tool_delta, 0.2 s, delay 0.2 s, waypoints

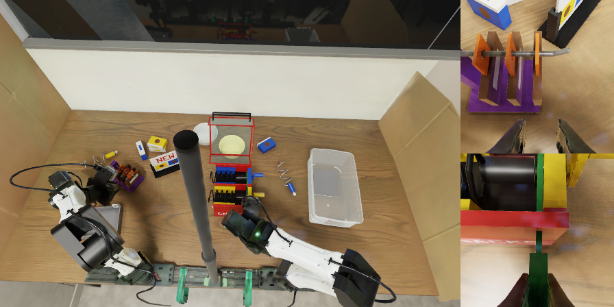R 81 915 298, 0 81 58, 100 1 -1, 12. L -416 885 413, 35 71 61, 87 0 -49, 24. Camera 1008, 2 84 54, 100 -2 0

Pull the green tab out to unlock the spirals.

R499500500500499498488 L500499500500500500501
